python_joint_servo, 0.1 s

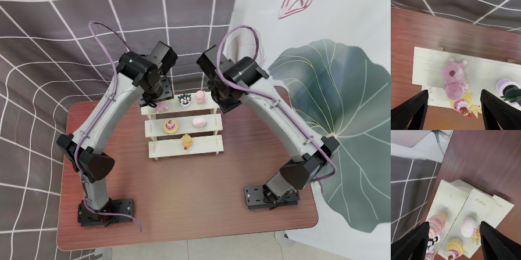R joints 34 96 104 -83 12 99, 305 -143 271, 33 -2 -94, -86 -41 -29, 55. L joints -39 118 128 -90 -8 -48, 338 68 239, 22 2 -98, 18 -98 2, 57. Camera -31 -33 941, 32 -2 -95, -10 -100 -1
right.servo_j([0.602, 1.673, 1.824, -1.448, 0.212, 1.726])
right.gripper.move(0.055)
left.servo_j([-0.674, 2.060, 2.228, -1.577, -0.146, -0.846])
left.gripper.move(0.057)

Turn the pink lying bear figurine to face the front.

right.servo_j([0.599, 1.646, 1.808, -1.439, 0.210, 1.710])
left.servo_j([-0.680, 2.073, 2.235, -1.600, -0.160, -0.859])
left.gripper.move(0.056)
